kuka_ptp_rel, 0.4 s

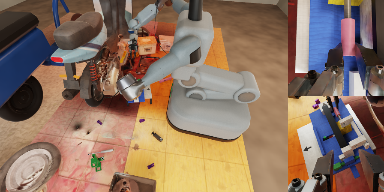R joints 33 36 -101 78 65 7 -62, 439 -189 338, -15 71 -69, 98 0 -20, 31. L joints -7 -47 91 -90 -64 18 15, 378 69 136, 3 -51 -86, -93 -34 17, 15. Camera 63 880 1126, 16 -63 -76, -97 -25 0

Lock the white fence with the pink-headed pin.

R: GRIP(31.0)
L: PTP_REL {A1 0.12, A2 -1.09, A3 -0.40, A4 0.45, A5 -0.60, A6 0.52, A7 -0.38}
L: GRIP(0.0)
